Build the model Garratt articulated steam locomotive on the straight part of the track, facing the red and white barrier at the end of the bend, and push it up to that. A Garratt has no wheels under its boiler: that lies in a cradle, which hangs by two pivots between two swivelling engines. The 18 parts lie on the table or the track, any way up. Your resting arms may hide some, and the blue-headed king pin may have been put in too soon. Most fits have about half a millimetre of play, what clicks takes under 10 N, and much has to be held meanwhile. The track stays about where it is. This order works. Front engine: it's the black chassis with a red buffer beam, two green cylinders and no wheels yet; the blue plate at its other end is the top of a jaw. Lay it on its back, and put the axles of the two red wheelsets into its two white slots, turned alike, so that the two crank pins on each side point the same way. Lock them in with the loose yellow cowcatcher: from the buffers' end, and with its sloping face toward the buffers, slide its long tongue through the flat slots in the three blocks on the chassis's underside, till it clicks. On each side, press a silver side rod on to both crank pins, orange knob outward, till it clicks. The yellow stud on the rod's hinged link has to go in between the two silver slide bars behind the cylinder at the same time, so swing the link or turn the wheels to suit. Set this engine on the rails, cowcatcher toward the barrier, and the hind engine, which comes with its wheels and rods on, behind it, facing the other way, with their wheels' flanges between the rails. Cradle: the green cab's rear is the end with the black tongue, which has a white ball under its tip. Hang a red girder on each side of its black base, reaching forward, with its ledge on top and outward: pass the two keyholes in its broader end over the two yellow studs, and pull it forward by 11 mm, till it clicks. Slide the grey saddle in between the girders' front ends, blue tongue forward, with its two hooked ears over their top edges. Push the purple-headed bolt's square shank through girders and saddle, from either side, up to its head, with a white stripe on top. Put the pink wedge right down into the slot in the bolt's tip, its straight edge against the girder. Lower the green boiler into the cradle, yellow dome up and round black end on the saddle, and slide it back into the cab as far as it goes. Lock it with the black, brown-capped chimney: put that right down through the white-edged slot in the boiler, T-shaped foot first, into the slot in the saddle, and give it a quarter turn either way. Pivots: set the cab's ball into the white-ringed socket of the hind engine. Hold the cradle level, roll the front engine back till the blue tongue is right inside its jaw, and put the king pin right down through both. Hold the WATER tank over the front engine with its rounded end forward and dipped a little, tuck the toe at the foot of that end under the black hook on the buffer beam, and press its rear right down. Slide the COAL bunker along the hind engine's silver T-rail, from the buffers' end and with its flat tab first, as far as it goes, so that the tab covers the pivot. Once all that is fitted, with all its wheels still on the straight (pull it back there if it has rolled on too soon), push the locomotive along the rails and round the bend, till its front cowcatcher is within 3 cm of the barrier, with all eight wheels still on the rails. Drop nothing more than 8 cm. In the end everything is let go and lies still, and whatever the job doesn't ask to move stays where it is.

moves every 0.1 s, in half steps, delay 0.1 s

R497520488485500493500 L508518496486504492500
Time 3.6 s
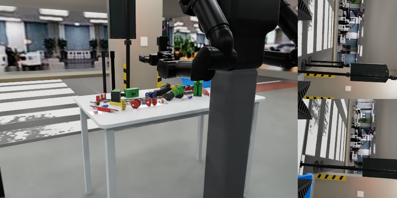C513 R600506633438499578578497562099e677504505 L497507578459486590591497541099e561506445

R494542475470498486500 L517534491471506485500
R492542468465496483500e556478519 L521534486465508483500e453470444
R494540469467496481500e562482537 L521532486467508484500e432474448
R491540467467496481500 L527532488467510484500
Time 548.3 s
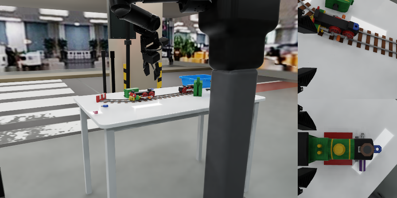C513 R629552640512599495463500407069e665441609 L506541571507587548571529436063e472452472

R496502502e473490504
Re489490501
R505500504
hold
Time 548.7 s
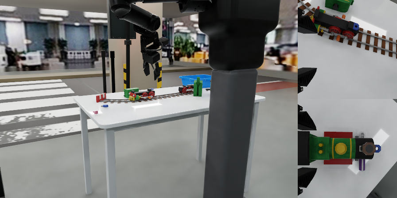C513 R628552639516599494463500407069e660440610 L506541571507587548571529436063e472452472

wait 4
R504524498498500499500
R507546498
R511544493
R511534493497502498500
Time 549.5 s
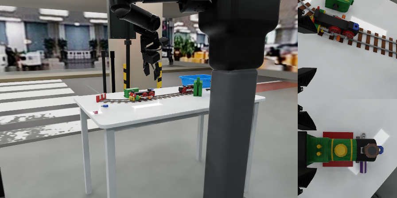C513 R629557640516599494463500407069e659442611 L506541571507587548571529436063e472452472

R508530496
R508526496
R507522495
R504520495
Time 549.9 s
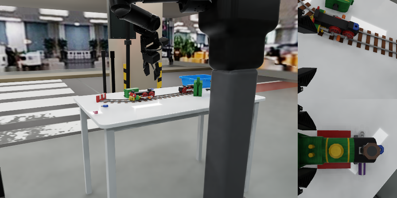C513 R630563640516598493462500407069e658446611 L506541571507587548571529436063e472452472

R505518497
R504512498
R502512497
R504516495
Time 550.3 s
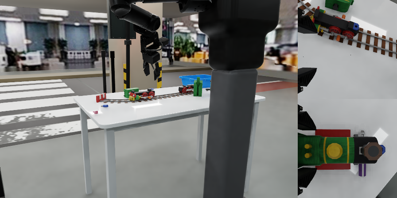C513 R630565639516598493462500407069e657447611 L506541571507587548571529436063e472452472

R505518497
R505514497
R502508497
R502504497
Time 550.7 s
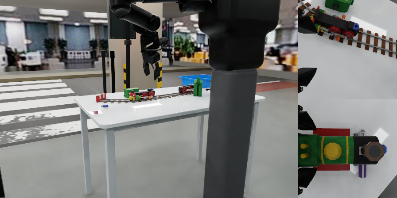C513 R631568639516598493462500407069e657448611 L506541571507587548571529436063e472452472

hold
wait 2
R501502498501500498460
R501500498501500498460
R500500497500500500460
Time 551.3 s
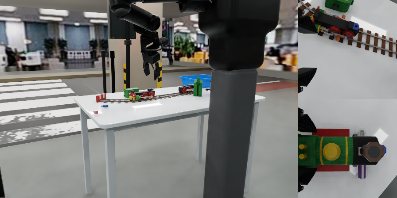C513 R631568639517598493462500407051e657449611 L506541571507587548571529436063e472452472

R500500500500500500460
R500500500500500500460
R500500500500500500460
hold
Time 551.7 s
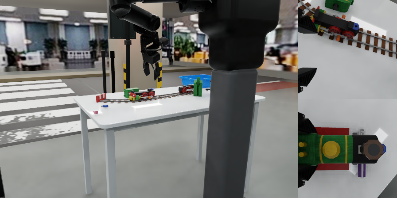C513 R631568639517598493462500407052e657448611 L506541571507587548571529436063e472452471

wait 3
R497470500 L452510502501492486460
R497440500500502500490 L404520505501484473460
R475418506503514502490 L363530498497474472460
R456412511505526504490 L369528503498476470462
